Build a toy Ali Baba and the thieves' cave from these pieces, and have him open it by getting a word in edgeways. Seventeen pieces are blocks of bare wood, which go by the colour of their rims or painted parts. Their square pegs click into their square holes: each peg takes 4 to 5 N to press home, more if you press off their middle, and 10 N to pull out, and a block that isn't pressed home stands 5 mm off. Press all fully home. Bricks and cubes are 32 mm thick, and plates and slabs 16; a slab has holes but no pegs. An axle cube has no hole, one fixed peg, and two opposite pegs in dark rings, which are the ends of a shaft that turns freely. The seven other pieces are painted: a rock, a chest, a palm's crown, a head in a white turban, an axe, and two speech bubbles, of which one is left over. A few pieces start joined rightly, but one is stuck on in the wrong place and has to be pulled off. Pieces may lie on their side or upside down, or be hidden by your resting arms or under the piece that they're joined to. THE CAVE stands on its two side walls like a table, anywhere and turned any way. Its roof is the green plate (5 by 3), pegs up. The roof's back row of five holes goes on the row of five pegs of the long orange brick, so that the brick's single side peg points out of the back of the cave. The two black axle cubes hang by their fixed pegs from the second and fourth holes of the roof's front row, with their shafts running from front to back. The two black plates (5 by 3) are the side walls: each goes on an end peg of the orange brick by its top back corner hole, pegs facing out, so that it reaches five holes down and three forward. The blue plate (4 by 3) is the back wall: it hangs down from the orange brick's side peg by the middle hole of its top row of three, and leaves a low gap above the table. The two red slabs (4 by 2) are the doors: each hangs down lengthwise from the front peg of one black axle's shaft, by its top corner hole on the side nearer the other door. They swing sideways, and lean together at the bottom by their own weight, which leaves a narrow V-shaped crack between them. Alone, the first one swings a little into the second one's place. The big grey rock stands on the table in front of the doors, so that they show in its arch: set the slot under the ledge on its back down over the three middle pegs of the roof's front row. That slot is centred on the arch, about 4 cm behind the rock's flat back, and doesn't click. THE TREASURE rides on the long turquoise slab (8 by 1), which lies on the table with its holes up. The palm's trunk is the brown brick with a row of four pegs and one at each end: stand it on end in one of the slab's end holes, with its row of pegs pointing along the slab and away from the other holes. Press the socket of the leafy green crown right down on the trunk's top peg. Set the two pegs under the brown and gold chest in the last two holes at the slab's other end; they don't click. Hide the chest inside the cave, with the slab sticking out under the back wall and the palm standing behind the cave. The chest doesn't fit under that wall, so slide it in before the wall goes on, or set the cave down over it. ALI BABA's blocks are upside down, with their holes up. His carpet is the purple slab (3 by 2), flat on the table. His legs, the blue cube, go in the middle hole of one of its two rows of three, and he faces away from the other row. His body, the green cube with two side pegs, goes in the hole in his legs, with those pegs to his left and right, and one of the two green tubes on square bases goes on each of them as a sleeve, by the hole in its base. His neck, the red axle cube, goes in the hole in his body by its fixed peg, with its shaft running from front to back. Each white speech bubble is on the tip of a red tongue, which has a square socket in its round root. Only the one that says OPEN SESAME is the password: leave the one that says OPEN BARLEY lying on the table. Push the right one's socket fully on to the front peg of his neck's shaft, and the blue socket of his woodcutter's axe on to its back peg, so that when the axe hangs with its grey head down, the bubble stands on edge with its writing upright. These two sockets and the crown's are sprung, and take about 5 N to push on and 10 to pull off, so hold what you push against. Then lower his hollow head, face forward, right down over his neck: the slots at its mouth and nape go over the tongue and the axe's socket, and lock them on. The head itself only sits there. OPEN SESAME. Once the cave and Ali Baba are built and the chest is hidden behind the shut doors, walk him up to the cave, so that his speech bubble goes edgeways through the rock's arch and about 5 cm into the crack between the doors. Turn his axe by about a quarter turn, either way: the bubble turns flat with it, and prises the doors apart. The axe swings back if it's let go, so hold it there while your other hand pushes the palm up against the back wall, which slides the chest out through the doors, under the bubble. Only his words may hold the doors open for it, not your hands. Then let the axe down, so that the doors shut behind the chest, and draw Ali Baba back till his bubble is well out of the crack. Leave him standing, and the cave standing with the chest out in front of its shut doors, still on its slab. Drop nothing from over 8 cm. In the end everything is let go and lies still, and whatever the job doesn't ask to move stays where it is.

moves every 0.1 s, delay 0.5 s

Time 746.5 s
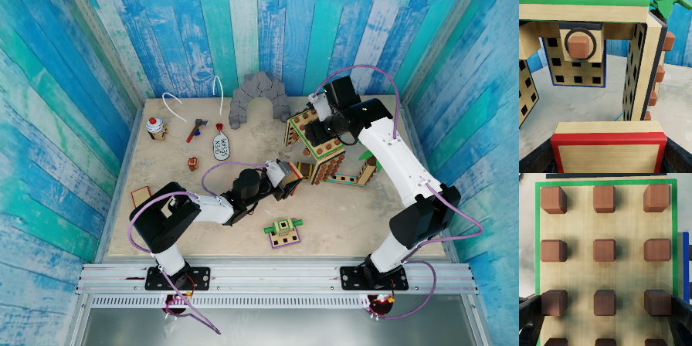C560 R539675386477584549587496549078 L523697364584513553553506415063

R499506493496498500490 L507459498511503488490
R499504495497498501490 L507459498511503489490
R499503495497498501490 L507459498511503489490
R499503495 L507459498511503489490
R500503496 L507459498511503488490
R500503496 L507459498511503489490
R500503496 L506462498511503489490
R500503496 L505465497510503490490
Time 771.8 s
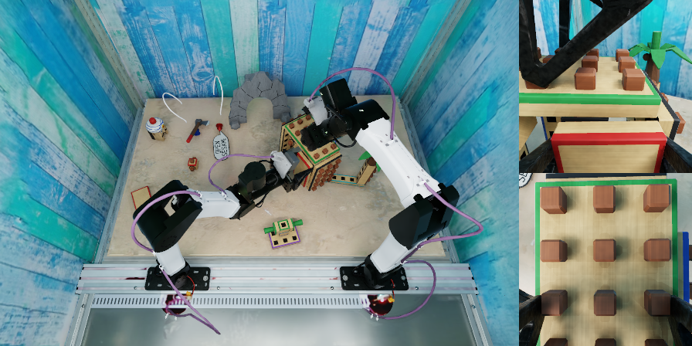C560 R535676382473586544585500553078 L530686366586502552552501414063

R469501474490491513490 L511497502
R469502474489491513490 L511497502
R469502474489491513490 L510497501
R469502474489491513490 L510497501
R469502473489491513490 L511497501
R469502474489491513490 L511497501
R469502473489491513490 L510497501
R469502473489491513490 L510497501
R469502474489491513490 L510497501
R469502474489491513490 L511497501
R469502473489491513490 L511497501
R475501479491492510490 L508498501
R481501483493494508490 L506498500
R485501486494495507490 L505499500501501499490
R488501489495496505490 L504499500
R488501489495496505490 L504499499
R490501491496497504490 L503499499500500499490
R493500493497497504490 L502500499
R495500495498498503490 L501500499
R497500497498499502490 L500500499
R500500498499499501490 L499501499
R500500499 L499501498500500500490
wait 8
L499501499
L499502499
hold
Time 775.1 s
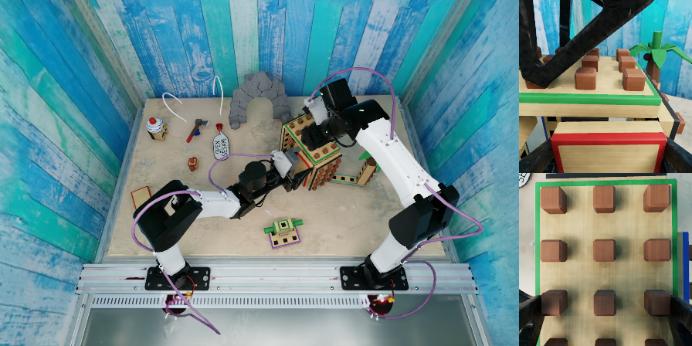C560 R536676383473586544585500553078 L530686367585502552552501415063

L500502499
L499502499
L499502499
L499502499
L499502499
L499502499
L499503499
L500503499
L500502499
L500502500
L499502500
L499502500
L499502500
L499502500
L499502500499500500525
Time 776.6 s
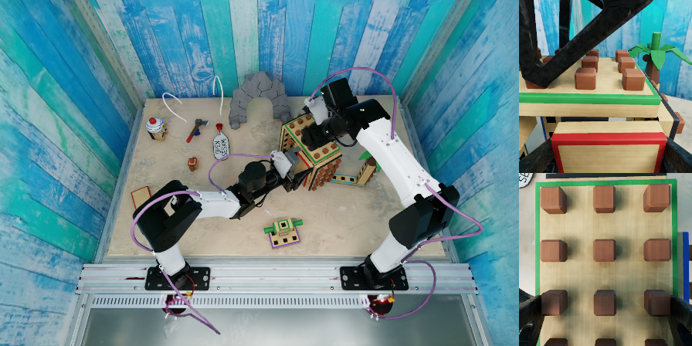C560 R536676382472586543584501553078 L530686366586502552552501414063

L500502500499500500525
L500502500499500500522
R502499504 L500503500
R501498505503502499490 L500503500
R501498505503502499490 L500503500
R501498505503502499490 L500503500
R502498505503502499490 L500503500
R502498505503502499490 L500503500
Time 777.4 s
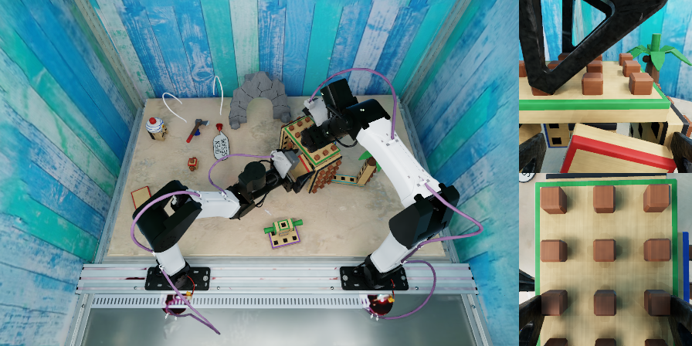C560 R535677381471587541584502555078 L530685366586501552552501414086

R501498505503502499490 L500503500
R501498505503502499490 L500503500
R501498505503502499490 L500503500
R502498505503502499490 L500503500
R502498505503502499490 L500503500
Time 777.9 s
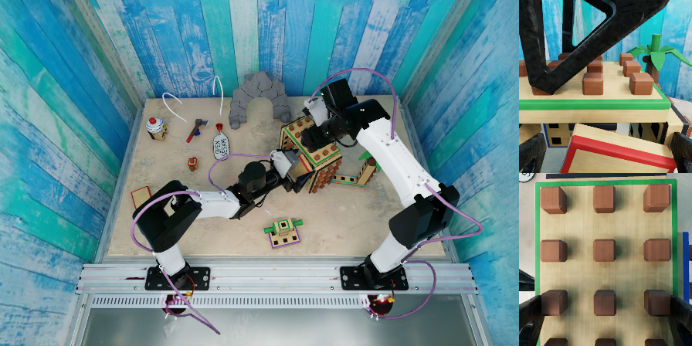C560 R535677381471587541584502555078 L530685366586502552552501414086

R501498505503502499490 L500503500
R501498505503502500490 L500503500
R501498505503502500490 L500502500
R501498505503502500490
R501498505503502499490
R501498505503502499490
R501499505502502500490
R500498505
R500498505
R500498505 L491502495
R500498505 L483501490
R500498504 L474499485
R500498504 L471490484
R500498504 L468488491500498499500
R500499504 L464488500498496501500
R500499503 L460493509494493504500
R500499503 L457503511490492507500
R500499503 L462513510487493508500
R500499503 L462522508484493509500
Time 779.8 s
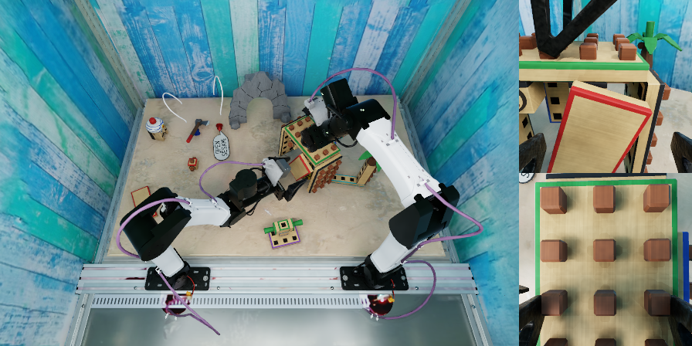C560 R535676381471586541584502555078 L523688360585505552552500415086

R500499503 L461526507483493510500
R500499503 L459526506482492510500
R500499502 L458526505482492509500
R500499502 L459527503481492509500
L462527502481493508500
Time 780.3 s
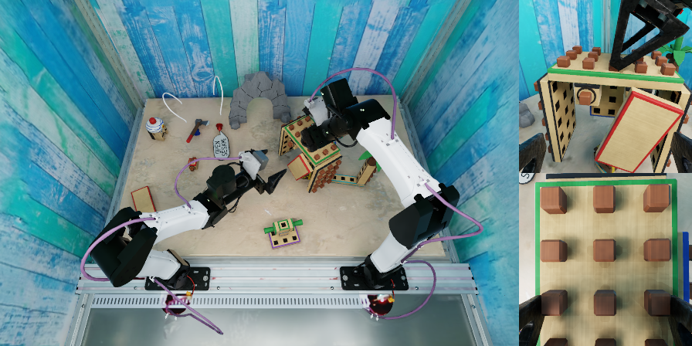C560 R535676381471586542584502554078 L506681365578506563563498422086

L463527501481492507500
L462524501481492506500
L467518501483493505500
L466514502483492505500
L466510503484491504500
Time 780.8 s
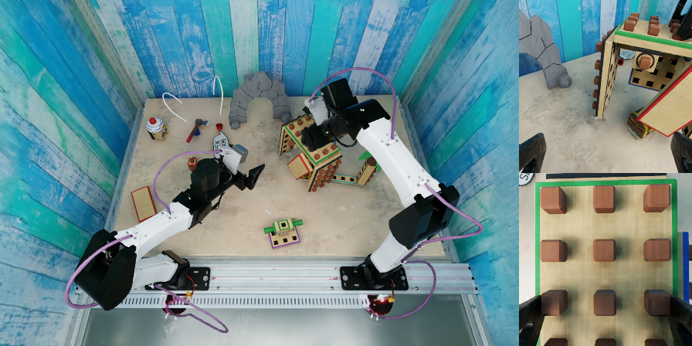C560 R535676382472586542584501554078 L486686370564525573577492436086

L471504503487492503500
L469505503486491502500
L466506503485490503500
L469503504486491502500
L468506504485490503500
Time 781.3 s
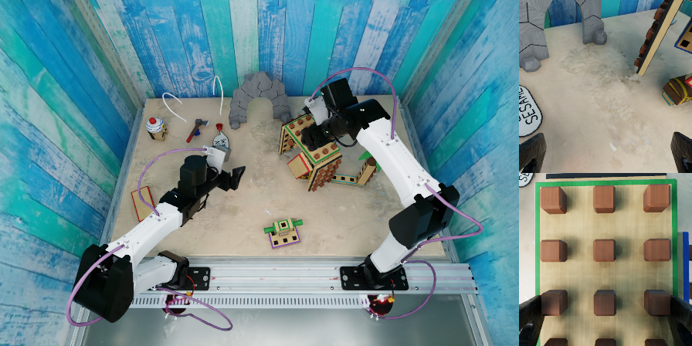C560 R536676382472586543585501553078 L472695371550544575586487450086

L466511504483489503500
L469512504484491503500
L466513504483490503500
L464513504482489503500
L468511504484490503500
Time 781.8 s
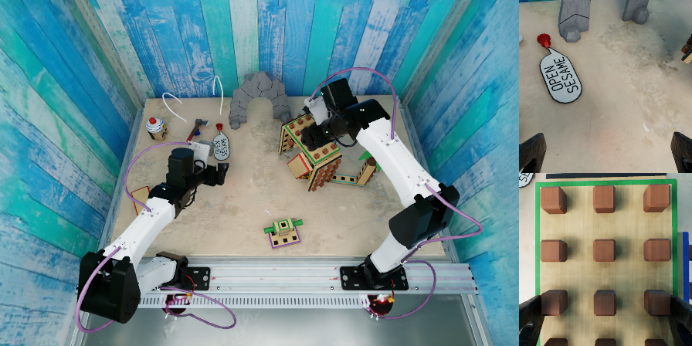C560 R535676382472586543585501553078 L458697374536556574593485466086

L465512503484490503500
L462514502482489504500
L463513503483490503500
L462514502483490503500
L461515499482491503500
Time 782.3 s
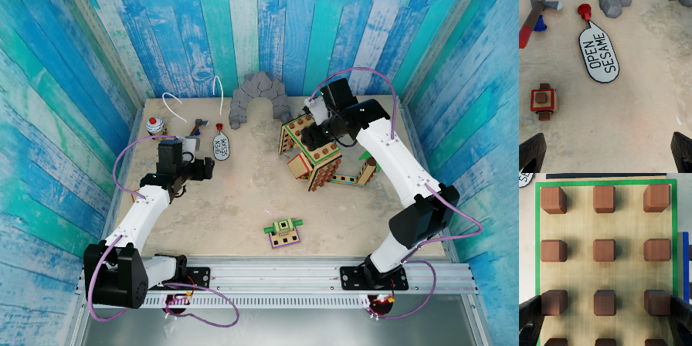C560 R535676382472586543585501553078 L443701377522571567598484486086

L462515499483492503500
L461516497482492503500
L460518495481492503500
L460518494481493502500
L459519490480493502500
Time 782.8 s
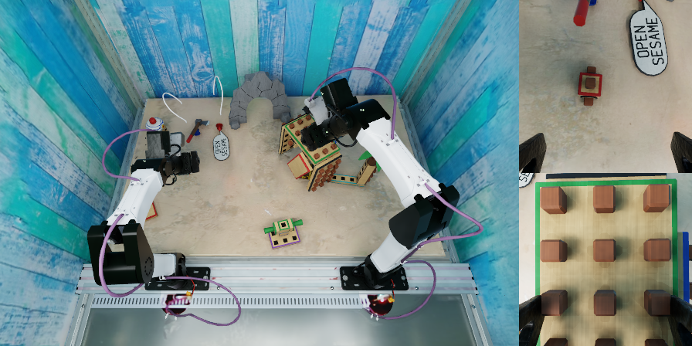C560 R535676382472586543585501553078 L431705379511581558599485502086

L459519486480493501500
L461519484480494500500
L461519480479494499500
L462519476478494498500
L469516476480495498500
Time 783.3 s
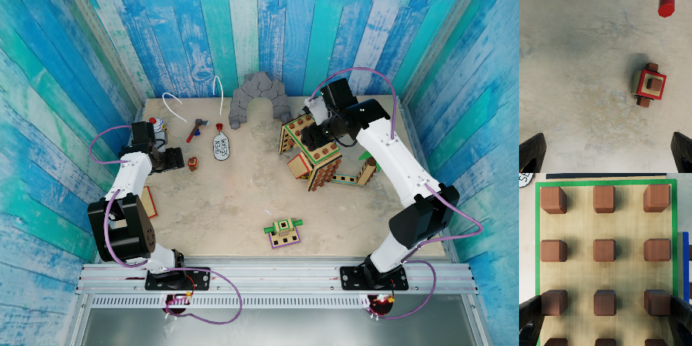C560 R535676382472586543585501553078 L413712381500591542597490521086

L473513472481496497500
L478511470482497496500
L481509471483498495500
L485508472484499495500
L490506474486500495500
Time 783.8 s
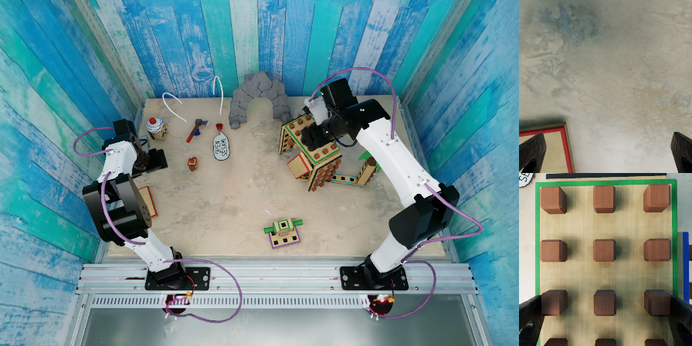C560 R535676382472586543585501553078 L396718378495597525594496535086

L494504476487500495500
L495504478488500495500
L497504481489501495500
L497504481489501495500
L498503481489501495500
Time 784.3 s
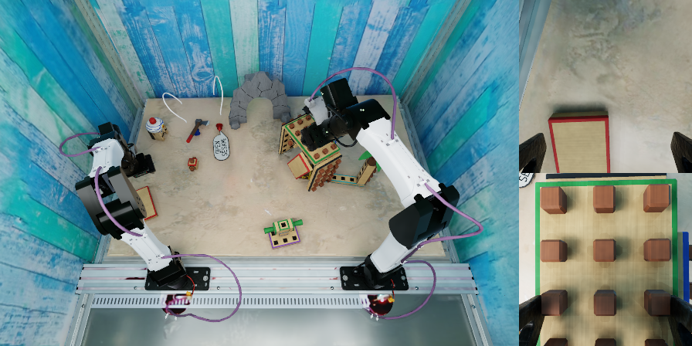C560 R535676382472586543585501553078 L388720372495599514591498541086

L498502481490501495500
L498503481490501495500
L500503483491501495500
L501503486491501495500
L502503488492502496500
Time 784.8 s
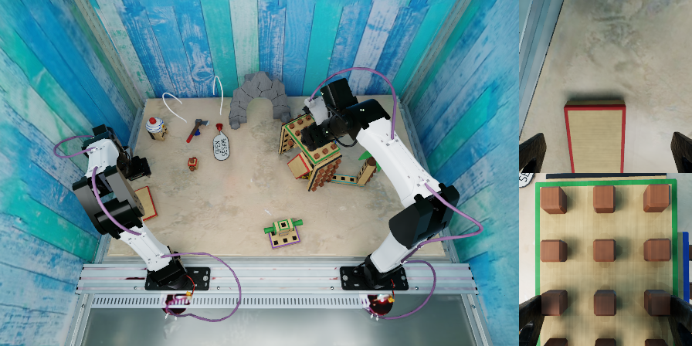C560 R535676382472586543585501553078 L385720368496600509590500543086

L502503489492502496500
L503503489492502496500
L503503489493502495500
L503503489493502495500
L503503489493502495500
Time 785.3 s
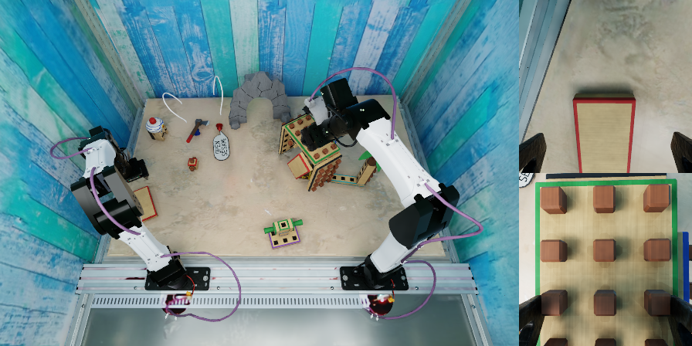C560 R535676382472586543585501553078 L384719366497600506590500544086

L503503489493502495500
L503503489493502495500
L504503490493501496500
L505502491495501496500
L505501493496501497500
L504500495497500498500
L503500496
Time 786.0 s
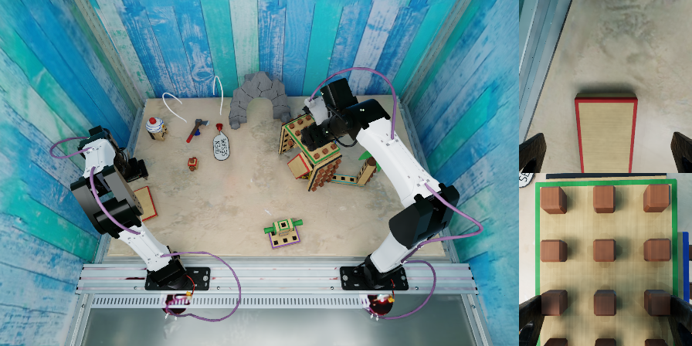C560 R535676382472586543585501553078 L383720366497600505590500544086

L503500497
L502501497
L502501497
L503501497
L503500497
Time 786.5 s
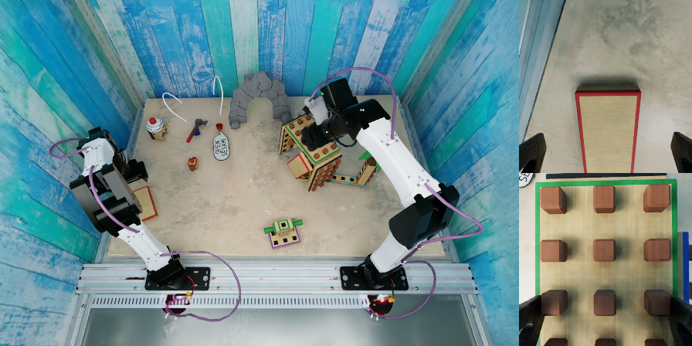C560 R535676382472586543585501553078 L384720364499600501590500543086

L503500497
L503500497
L502500497
L503500497
L502500497
L502501497
L502501498
L502510498
L501518497
L501526497
L502531498
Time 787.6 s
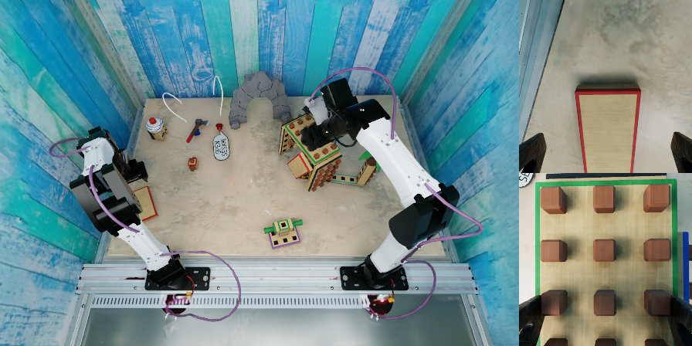C560 R535676382472586543585501553078 L384720364500600501590500543086

L501526498
L500522500
L499520501
L500518500
L500518499
L501517499
L501515498
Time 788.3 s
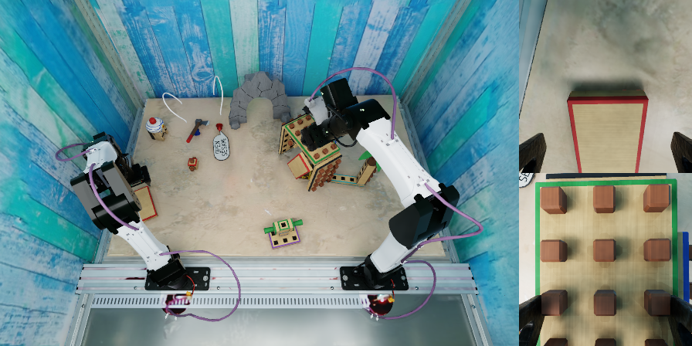C560 R535676382472586543585501553078 L385727363501600499590500543086

L501516498
L501516498
L502517497
L502517497
L502514497
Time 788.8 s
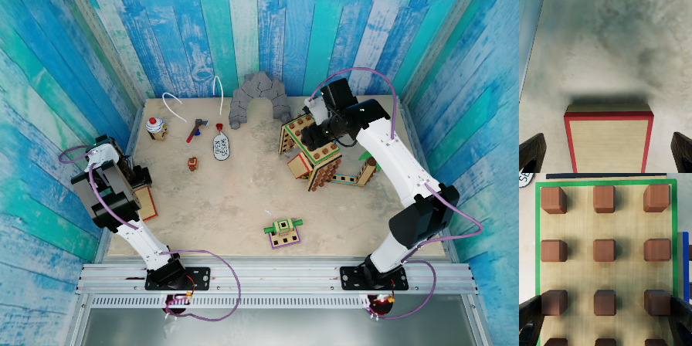C560 R535676382472586543585501553078 L384730364500600500590500543086

L502511498
L502509497
L502509496
L503509496
L503509496
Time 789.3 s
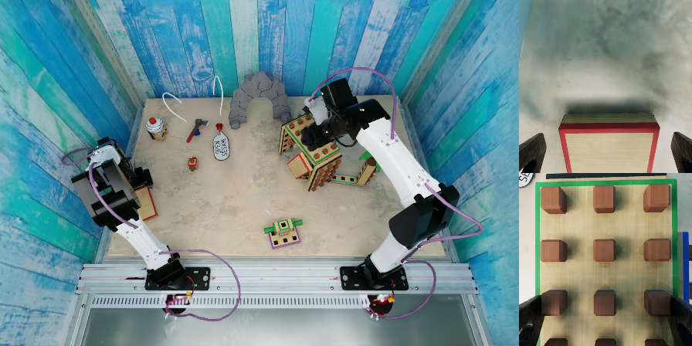C560 R535676382472586543585501553078 L384733364500600500590500543086

L503509496
L503509496
L503509496
L502507497
L501505498
L501505498
L501505498
L501505498
